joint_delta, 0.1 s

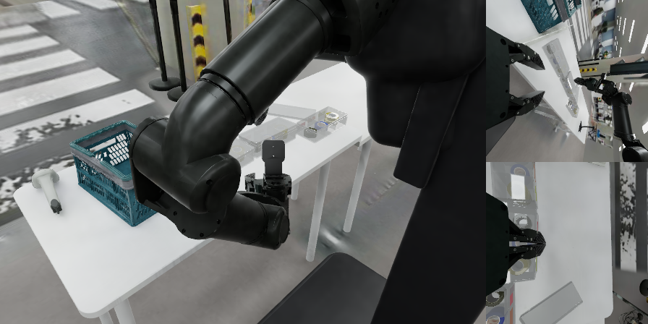R joints 135 -159 -147 -68 -81 59 -50, 522 -182 62, 31 -1 -95, -4 -100 0, 0. L joints 171 113 100 -110 22 -27 29, 214 96 121, 67 -63 -39, -68 -73 1, 60. Camera -291 667 709, 59 -56 -58, -69 -72 0

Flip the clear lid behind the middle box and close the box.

R520507492471489501483500 L500500500500500500500501
